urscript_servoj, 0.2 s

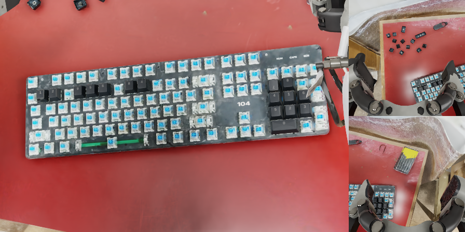R joints -88 -79 92 -126 -77 -3 63, 463 -242 194, 81 12 -57, 16 -99 2, 121. L joints 89 -84 -92 -126 78 -8 -64, 458 238 202, 79 -13 -60, -17 -99 -1, 121. Camera 112 -205 848, 26 24 -94, 10 -97 -22
servoj([-1.5356, -1.3715, 1.6016, -2.1928, -1.3516, -0.0550, 1.1048]) # right
rq_move(0) # right
servoj([1.5476, -1.4735, -1.6126, -2.1907, 1.3659, -0.1321, -1.1203]) # left
rq_move(0) # left

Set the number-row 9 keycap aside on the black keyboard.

servoj([1.5362, -1.4783, -1.6049, -2.1863, 1.3725, -0.1194, -1.1523]) # left
rq_move(84) # left
